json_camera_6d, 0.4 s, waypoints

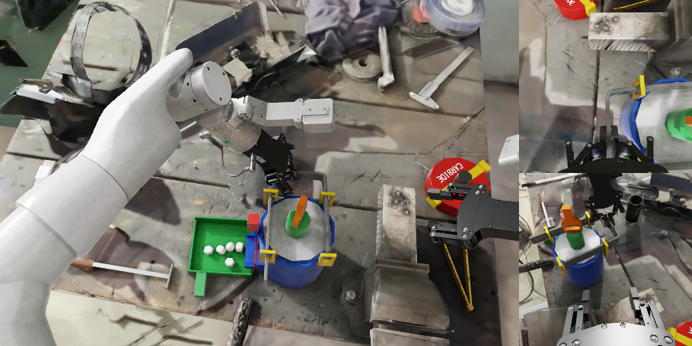R 247 53 658, -73 -7 68, 46 -79 41, 48. L 58 0 800, 57 41 71, -6 88 -46, 5. Camera 879, 0 -46 -89
{"right": {"position": [0.247, 0.053, 0.658], "rotation": [-0.506, -0.612, -0.608, 0.455, -0.788, 0.414], "gripper": 0.048}, "left": {"position": [0.058, 0.000, 0.800], "rotation": [0.816, -0.223, -0.533, -0.062, 0.884, -0.464], "gripper": 0.005}}

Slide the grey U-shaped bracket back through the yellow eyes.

{"right": {"position": [0.247, 0.053, 0.658], "rotation": [-0.507, -0.612, -0.608, 0.453, -0.788, 0.416], "gripper": 0.048}, "left": {"position": [0.058, 0.012, 0.793], "rotation": [0.815, -0.220, -0.536, -0.067, 0.883, -0.465], "gripper": 0.000}}
